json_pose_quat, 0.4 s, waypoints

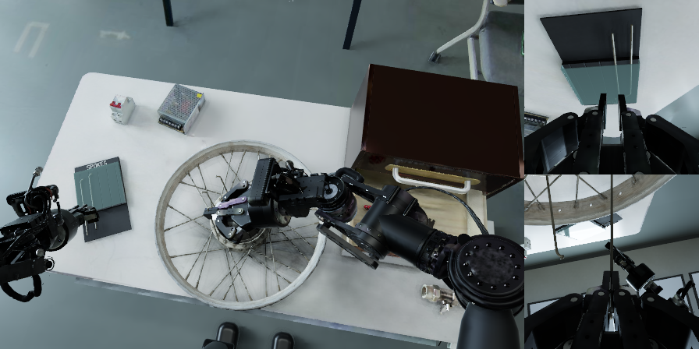R 333 131 235, -8 83 -55, -98 2 18, 3. L 319 464 99, 51 20 -84, -36 93 0, 16. Camera 155 -5 950, 36 7 -93, 18 -98 0
{"right": {"position": [0.333, 0.131, 0.235], "rotation": [0.277, -0.584, 0.660, 0.384], "gripper": 0.003}, "left": {"position": [0.319, 0.464, 0.099], "rotation": [0.278, -0.178, 0.943, 0.052], "gripper": 0.016}}

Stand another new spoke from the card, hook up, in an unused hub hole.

{"right": {"position": [0.332, 0.136, 0.233], "rotation": [0.281, -0.627, 0.622, 0.376], "gripper": 0.000}, "left": {"position": [0.320, 0.468, 0.076], "rotation": [0.260, -0.223, 0.938, 0.059]}}
